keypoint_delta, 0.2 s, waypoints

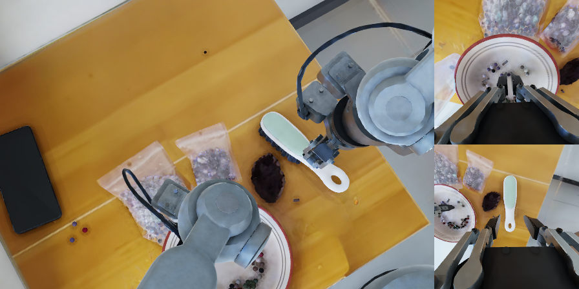R 156 1029 298, -11 99 11, 70 0 72, 53. L -4 1122 155, 0 100 1, 57 0 82, 7. Camera 1139, 0 96 28, 100 0 0

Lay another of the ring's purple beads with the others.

R500500500497500497503500503 L495480500495501495503500506
